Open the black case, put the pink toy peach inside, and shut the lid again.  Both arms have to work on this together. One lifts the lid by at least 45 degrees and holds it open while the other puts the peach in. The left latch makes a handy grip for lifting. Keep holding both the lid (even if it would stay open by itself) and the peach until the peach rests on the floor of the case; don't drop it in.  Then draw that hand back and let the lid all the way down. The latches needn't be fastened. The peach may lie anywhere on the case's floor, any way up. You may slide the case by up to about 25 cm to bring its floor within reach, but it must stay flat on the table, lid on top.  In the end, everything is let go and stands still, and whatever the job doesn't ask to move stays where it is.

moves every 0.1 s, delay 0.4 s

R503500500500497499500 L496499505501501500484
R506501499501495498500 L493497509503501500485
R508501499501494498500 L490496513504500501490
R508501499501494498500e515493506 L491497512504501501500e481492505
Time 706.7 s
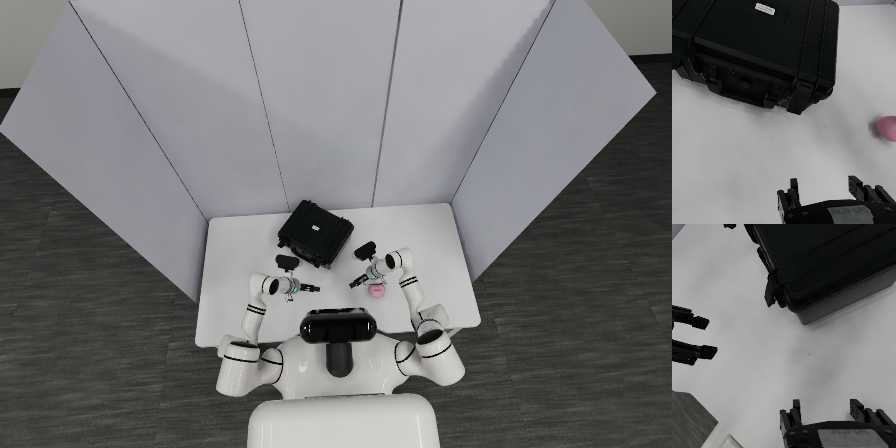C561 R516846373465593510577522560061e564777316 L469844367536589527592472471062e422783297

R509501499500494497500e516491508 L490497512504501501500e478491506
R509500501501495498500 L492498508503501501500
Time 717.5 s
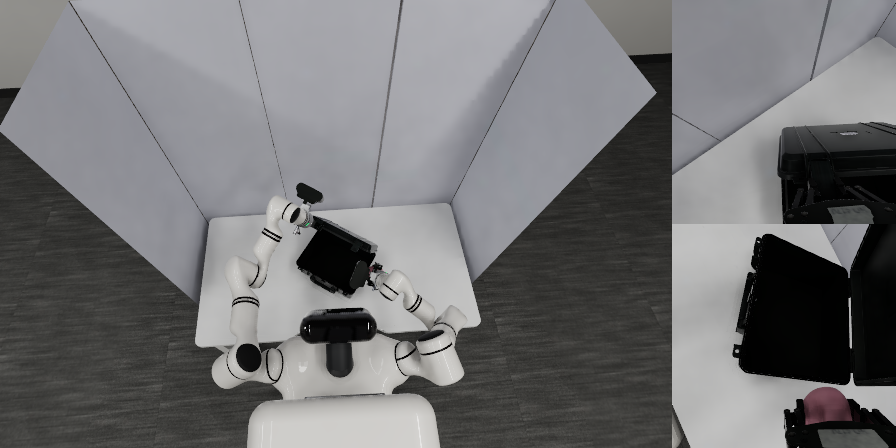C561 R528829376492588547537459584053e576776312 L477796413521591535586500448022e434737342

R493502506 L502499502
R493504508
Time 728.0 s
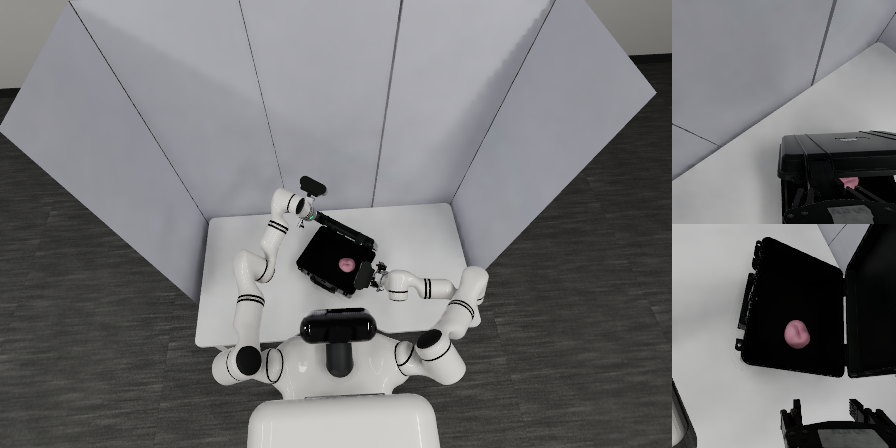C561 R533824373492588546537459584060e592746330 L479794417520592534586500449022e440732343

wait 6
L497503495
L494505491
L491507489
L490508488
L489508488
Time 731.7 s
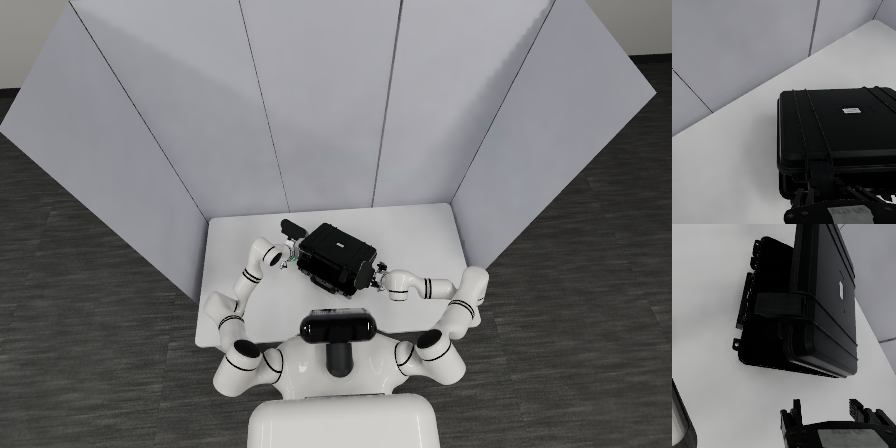C561 R533825373492588546537460584060e592746330 L464816391525588540586499449023e413765322

L494511496
L494512496502500500490
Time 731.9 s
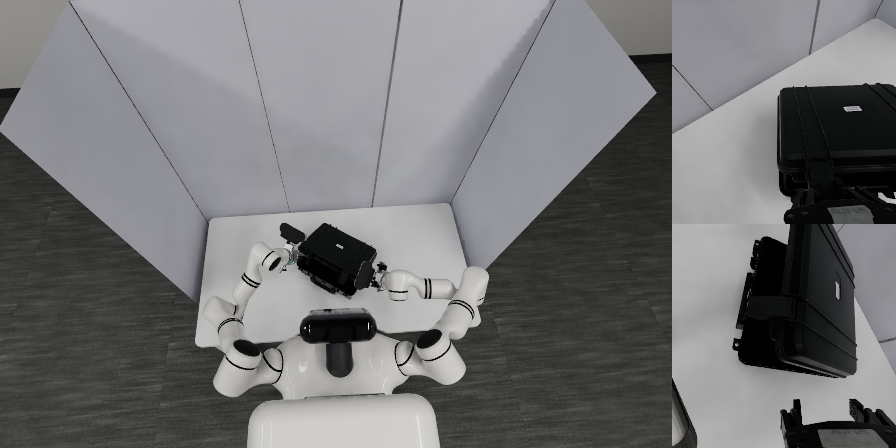C561 R533825373492588546537460584060e592746330 L463819389525588541586499449023e412767319

L494512496
L494514496502500500490
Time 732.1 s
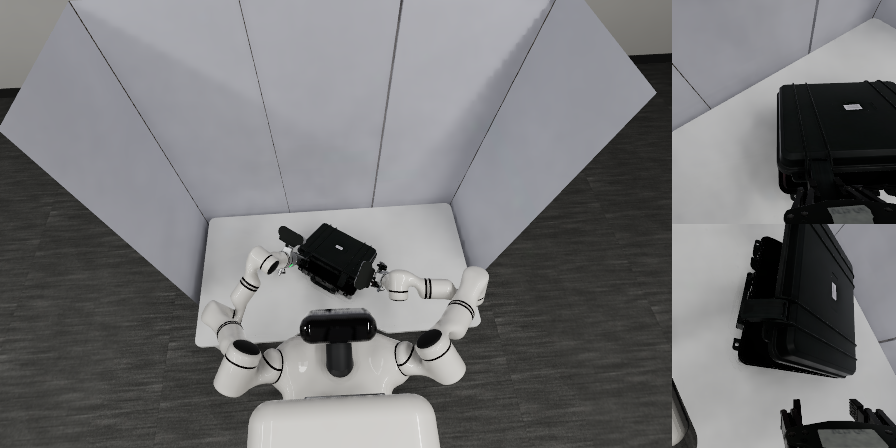C561 R533825373492588546537460584060e592746330 L463821388526587542586499449023e411769316

L495514496502500499490
L495514496502499499490
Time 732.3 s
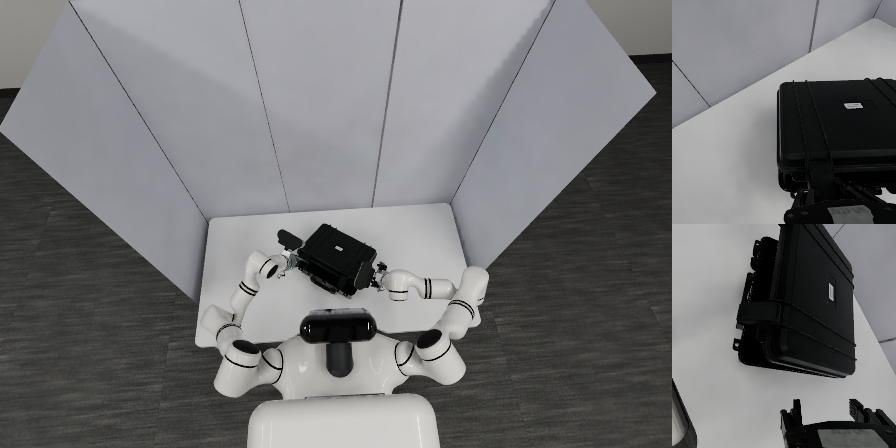C561 R533825373492588546537460584060e592746330 L462823387527587542586499449023e410770313

L495514497502499500490
L495514496502500500490
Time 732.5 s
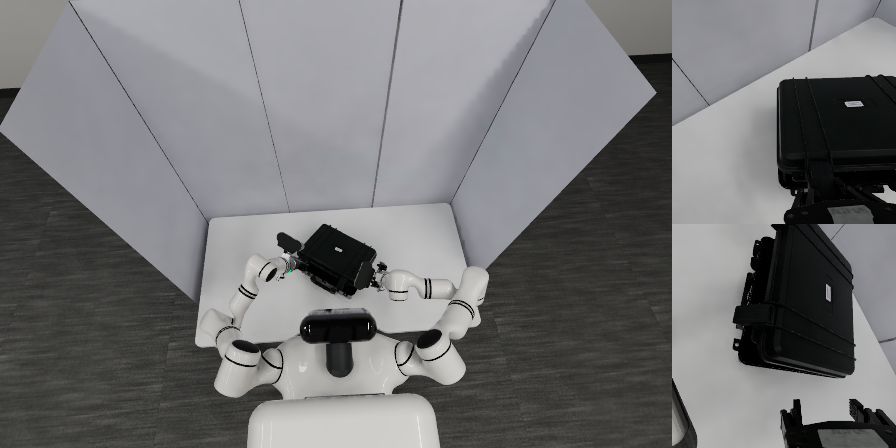C561 R533825373492588546537460584060e592746330 L462826386527586543586499448023e409772310

L495512497
L495513498502500500490
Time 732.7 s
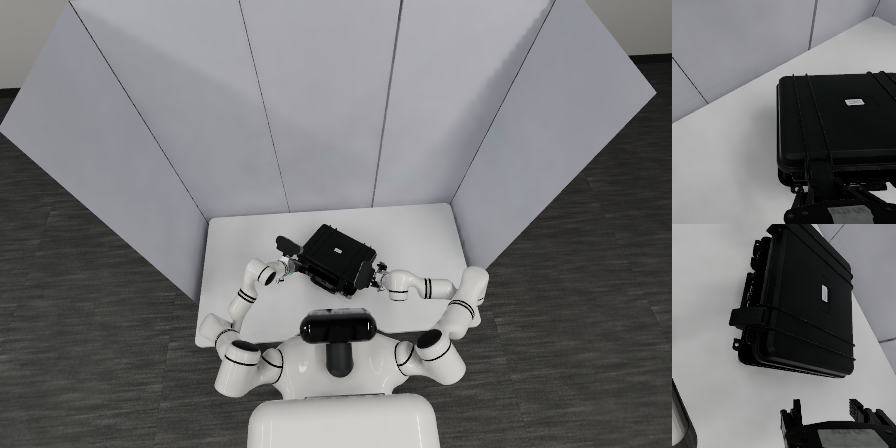C561 R533825373492588546537460584060e592746330 L461829385528585544586499449023e409774307

L495515498502500499490
L496516498
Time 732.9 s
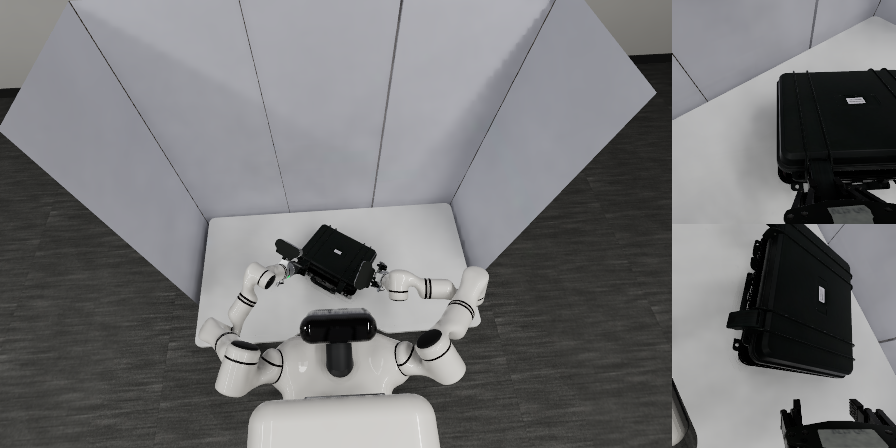C561 R533825373492588546537460584060e592746330 L461832384528584545586499449023e409775305

L496515498502499500490
L496515498502499500490
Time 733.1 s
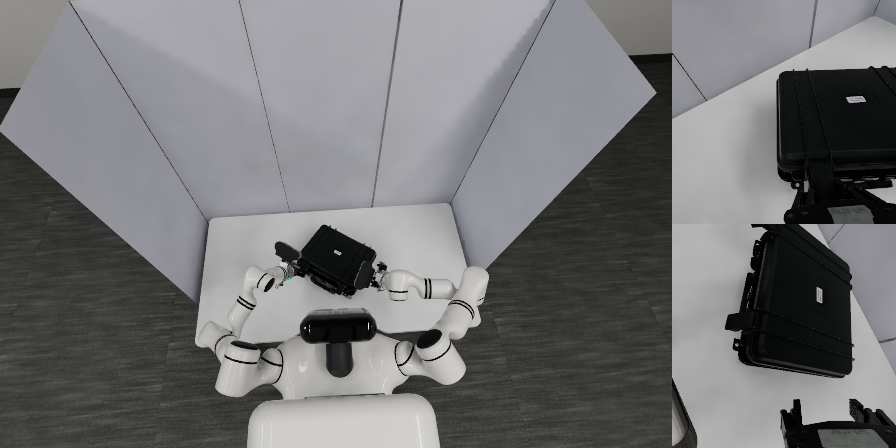C561 R533825373492588546537460584060e592746330 L460834384529584546586499448023e408776302

L497515498502500499490
L496515498502500499490
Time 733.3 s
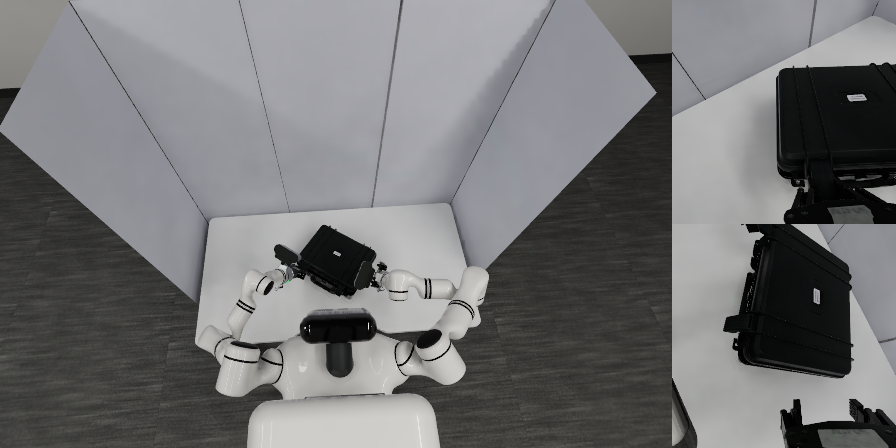C561 R533825373492588546537460584060e592746330 L460837383530583547586499448023e408777299

L496514498
L497509498501499500525
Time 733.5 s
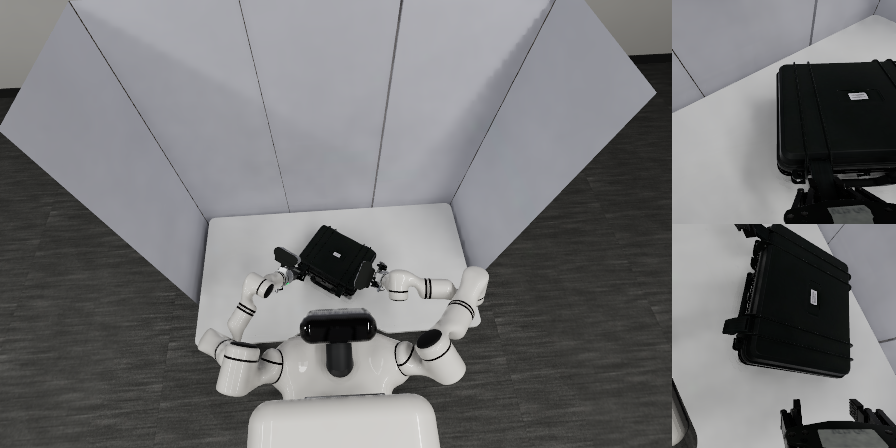C561 R533825373492588546537460584060e592746330 L459840383530582548586499449023e409778297

L497504499501499500525
L497503499500500501521
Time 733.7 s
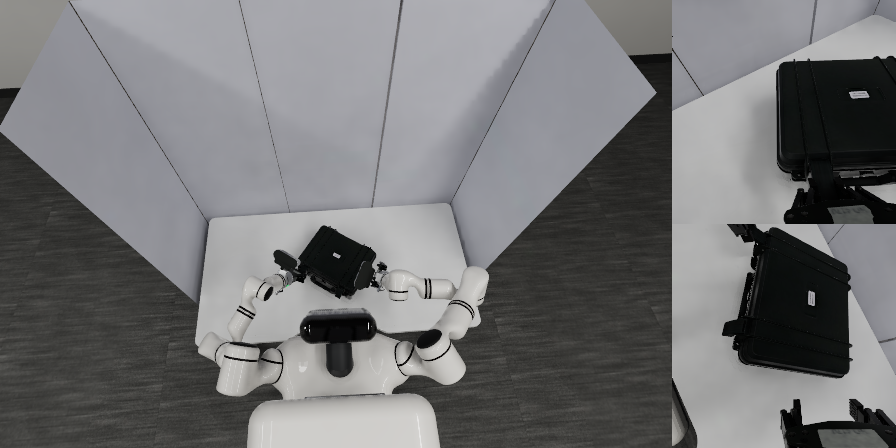C561 R533825373492588546537460584060e592746330 L459843382531581550586499448023e409779295

L496501500500500502505
L496501500
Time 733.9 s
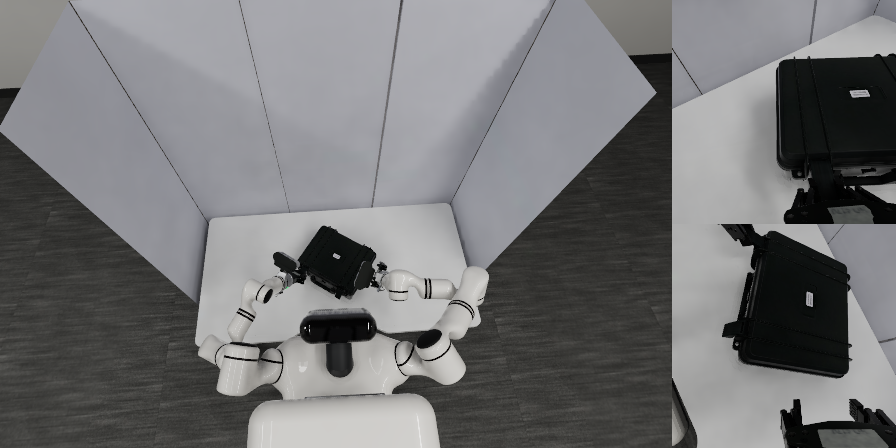C561 R533825373492588546537460584060e592746330 L459844382531580550586499449025e409779293

L497501501
L498501501
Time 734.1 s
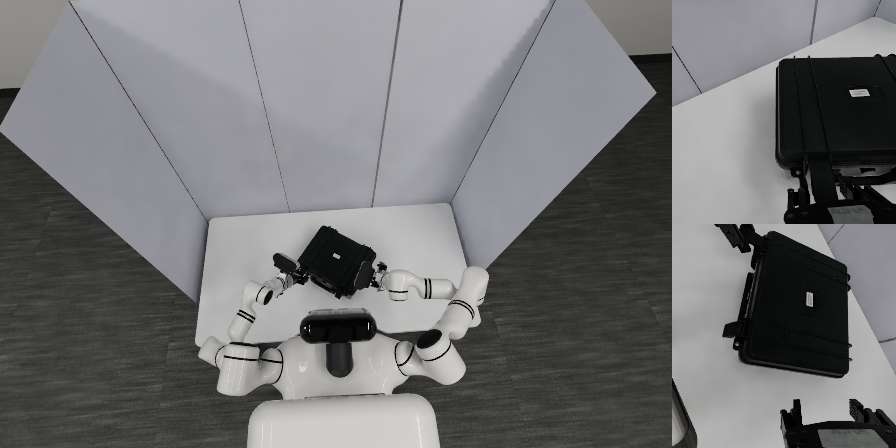C561 R533825373492588546537460584060e592746330 L459844382532580551586498449046e409779293

L497485501
L497469501
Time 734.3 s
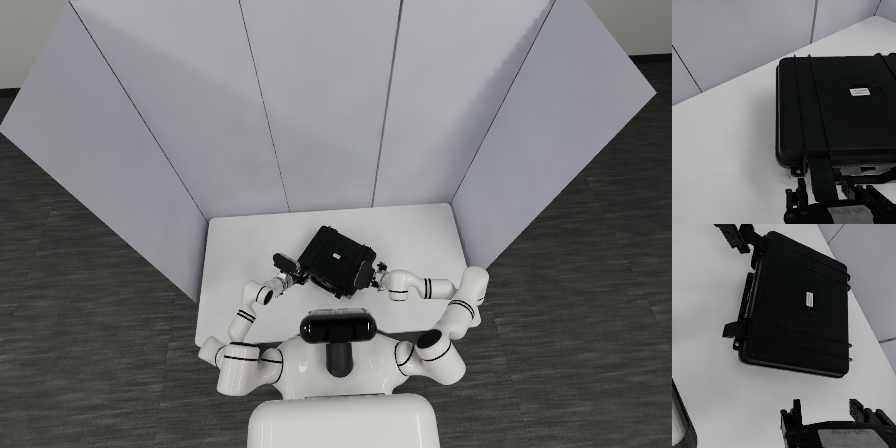C561 R533825373492588546537460584060e592746330 L459844382531581550586499449046e409779293

L491456497497501504500
L487454489492501506500
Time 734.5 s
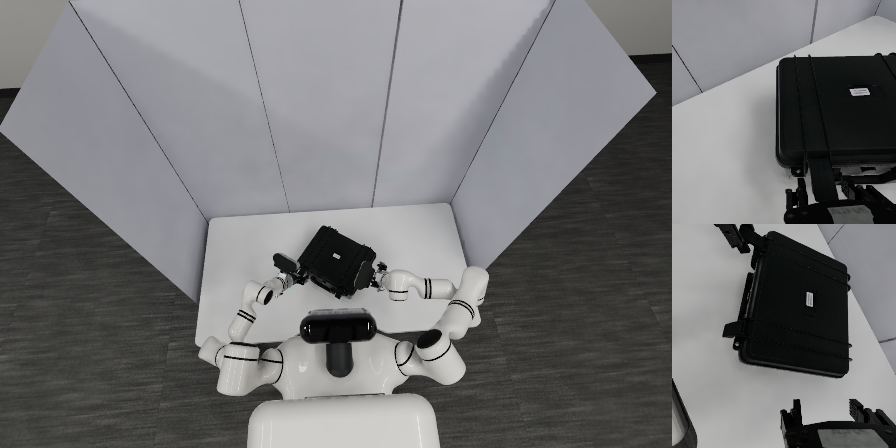C561 R533825373492588546537460584060e592746330 L459844382531581550586499449046e409779293

L490470495496501505500
L494491500500500503500
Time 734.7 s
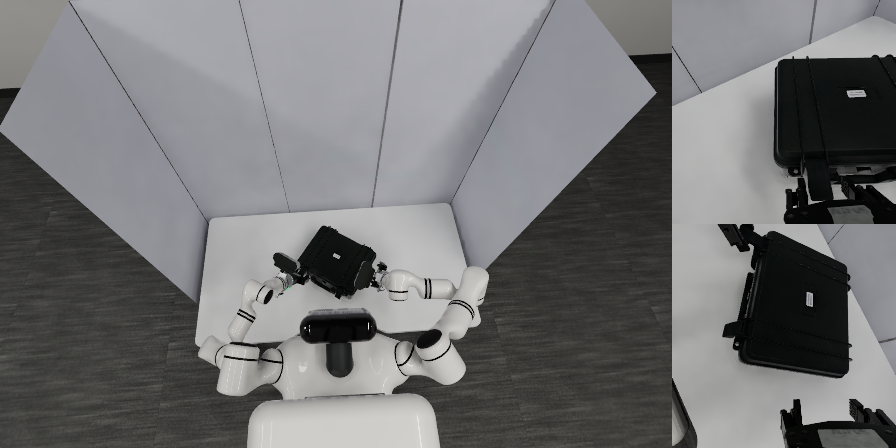C561 R533825373492588546537460584060e592746330 L460838381531581550586498449046e408778295

L495501500
L495501501
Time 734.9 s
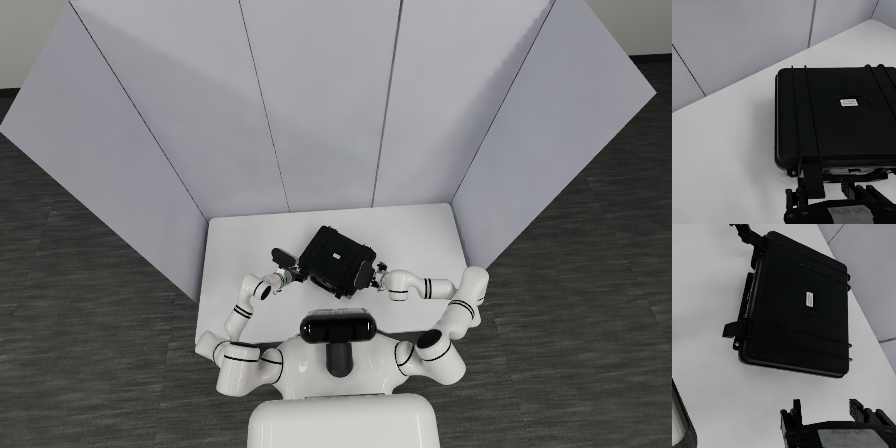C561 R533825373492588546537460584060e592746330 L458829378529585544586497449046e406776299

L496501501
L496501501
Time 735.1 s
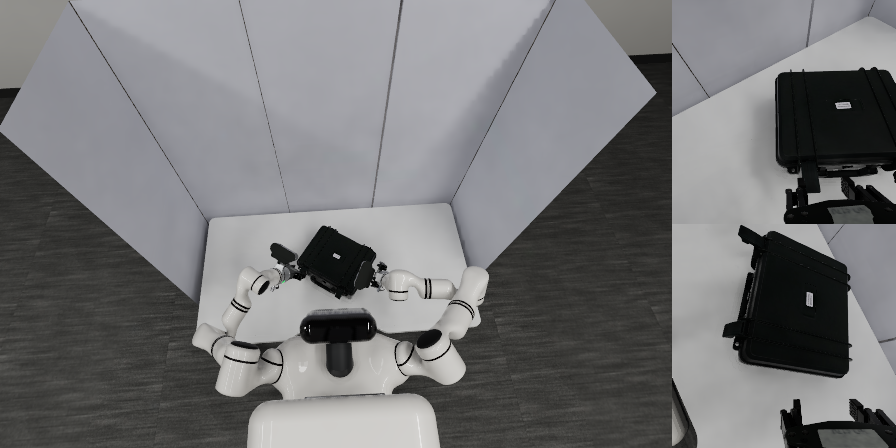C561 R533825373492588546537460584060e592746330 L458827378528585544586498449046e405774302

L496501501
L496501501
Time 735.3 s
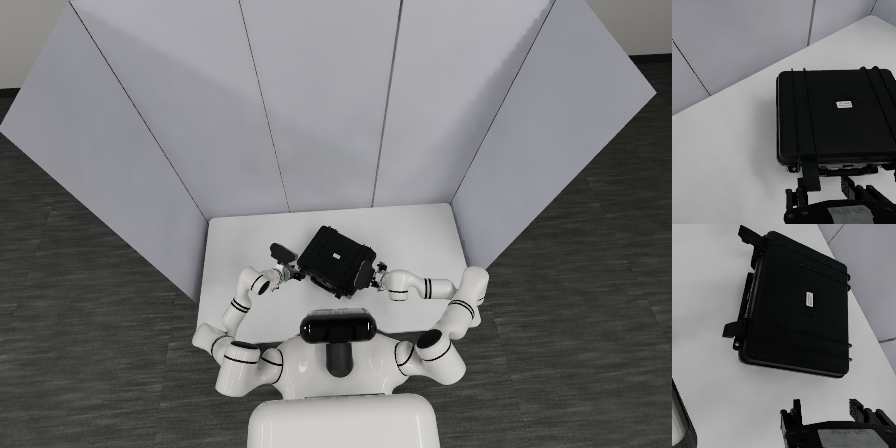C561 R533825373492588546537460584060e592746330 L457827378528585544586498449046e405774302

L497501501
L498501501
L498501500
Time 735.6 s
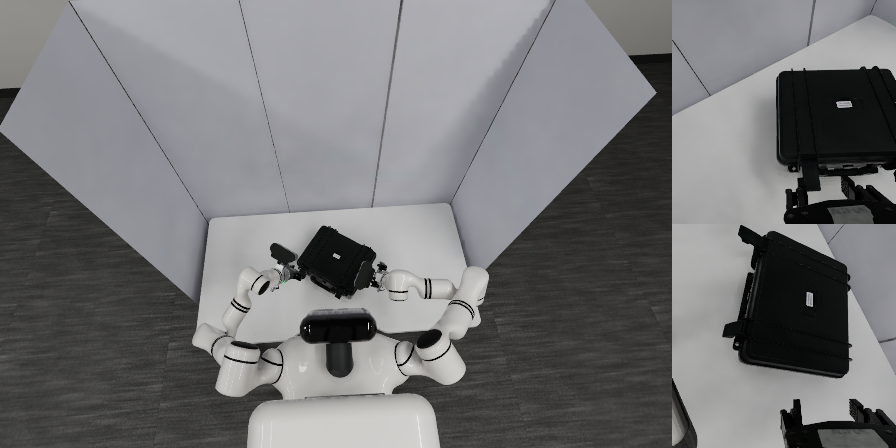C561 R533825373492588546537460584060e592746330 L457827378528585544586499449046e405774302

hold
hold
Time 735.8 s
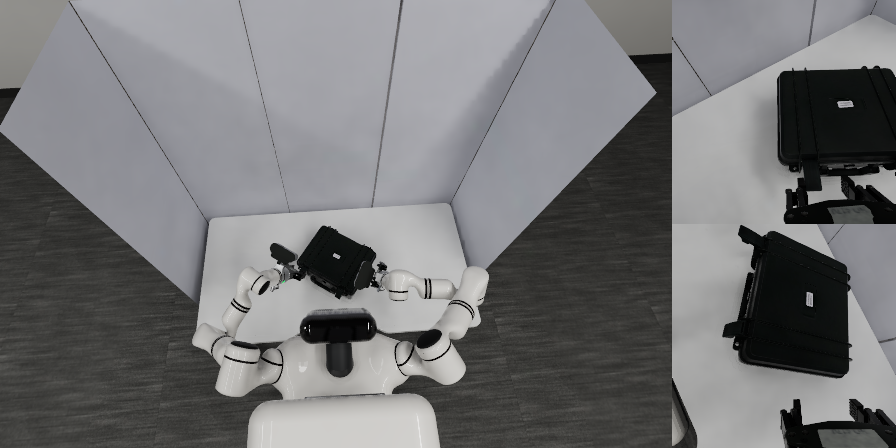C561 R533825373492588546537460584060e592746330 L457827378527585544586499449046e405774302

hold
hold
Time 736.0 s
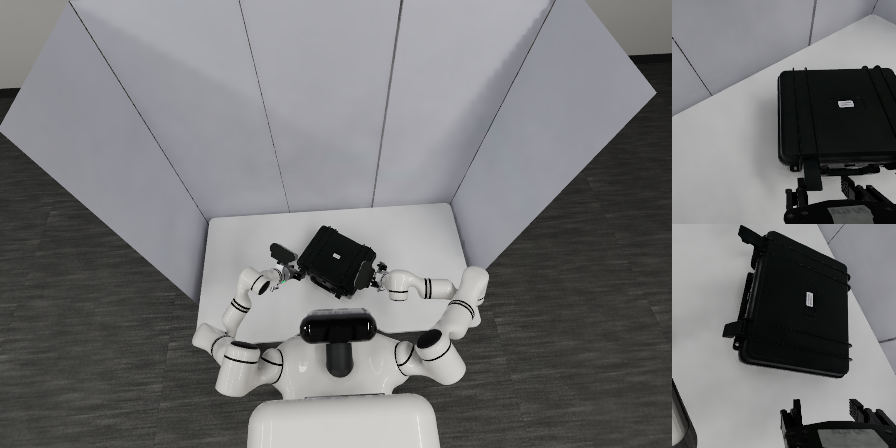C561 R533825373492588546537460584060e592746330 L457827378527585544586499449046e405774302

hold
hold
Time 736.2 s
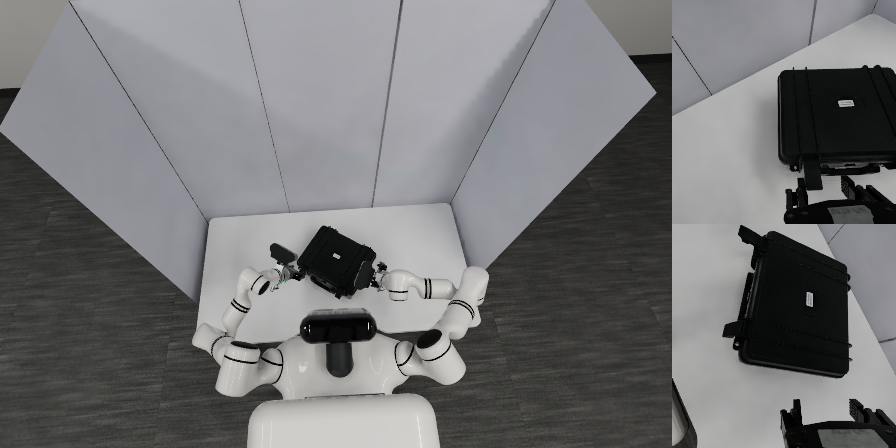C561 R533825373492588546537460584060e592746330 L457827378527586544586499449046e405774302

hold
hold
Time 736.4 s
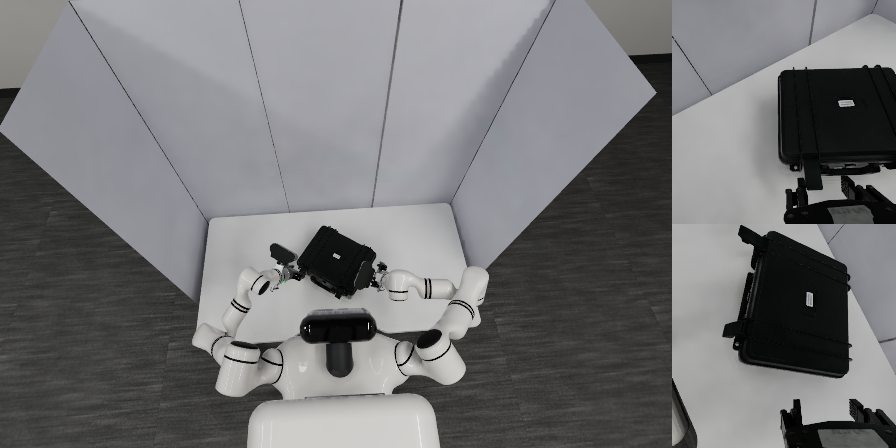C561 R533825373492588546537460584060e592746330 L457827378527586544586499449046e405774302

hold
hold
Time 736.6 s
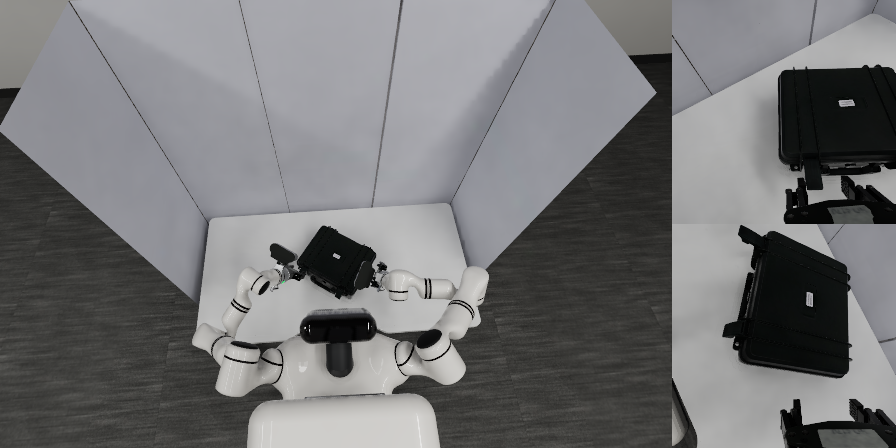C561 R533825373492588546537460584060e592746330 L457827378527586544586499449046e405774302

hold
hold
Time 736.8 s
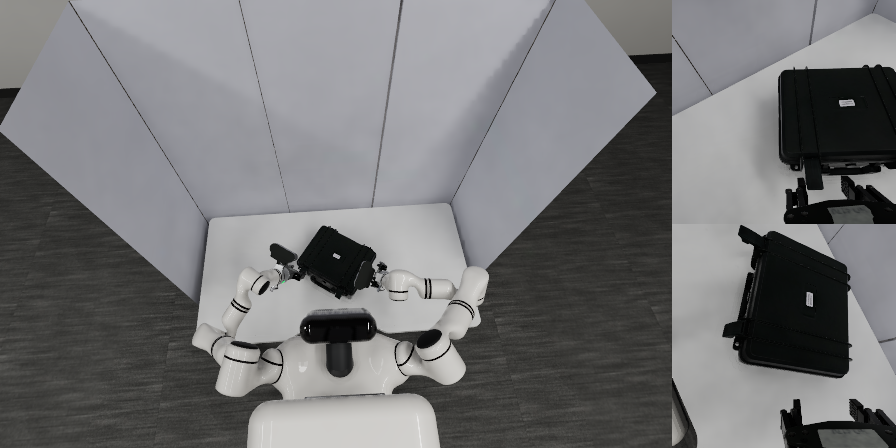C561 R533825373492588546537460584060e592746330 L456827378527586544586499449046e405774302

hold
hold
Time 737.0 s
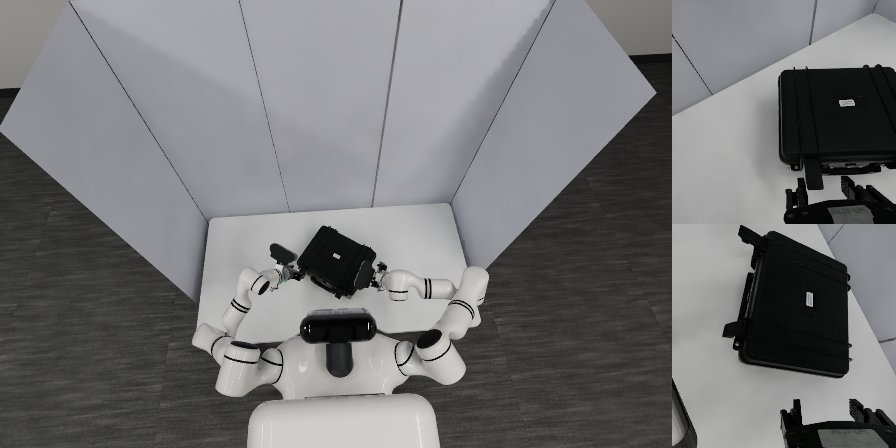C561 R533825373492588546537460584060e592746330 L456827378527586544586499449046e405774302

done
